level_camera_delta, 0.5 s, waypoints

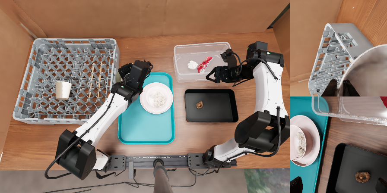R 294 702 329, -50 84 22, 87 46 20, 68. L -106 687 376, -28 55 79, 31 83 -46, 8. Camera 914, -3 95 32, 100 3 0

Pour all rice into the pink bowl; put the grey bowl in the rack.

R500500501500500500501 L433495523494494464492
